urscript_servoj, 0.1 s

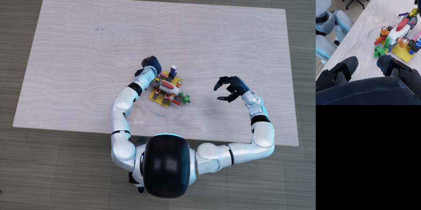R joints -63 -91 79 18 55 -28 16, 280 -229 193, -26 77 -59, 95 32 1, 31, tips -18 70 128, -17 109 126, -51 51 54. L joints -83 26 -82 50 43 -3 -20, 408 108 96, 8 65 -75, 61 -63 -48, 84, tips 11 33 126, 10 132 134, 43 43 56. Camera 31 27 996, 23 1 -97, 3 -100 0
servoj([-1.0948, -1.5936, 1.3787, 0.3140, 0.9542, -0.4849, 0.2856]) # right
rq_move(173) # right
set_thumb([-0.018, 0.070, 0.128]) # right
set_index([-0.017, 0.109, 0.126]) # right
set_middle([-0.051, 0.051, 0.054]) # right
servoj([-1.4545, 0.4611, -1.4387, 0.8763, 0.7573, -0.0493, -0.3526]) # left
rq_move(26) # left
set_thumb([0.011, 0.033, 0.126]) # left
set_index([0.010, 0.132, 0.134]) # left
set_middle([0.043, 0.043, 0.056]) # left

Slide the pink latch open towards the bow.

rq_move(157) # right
set_index([-0.017, 0.108, 0.126]) # right
set_middle([-0.051, 0.051, 0.053]) # right
servoj([-1.4677, 0.4654, -1.4372, 0.8907, 0.7605, -0.0547, -0.3445]) # left
rq_move(11) # left
set_thumb([0.011, 0.033, 0.127]) # left
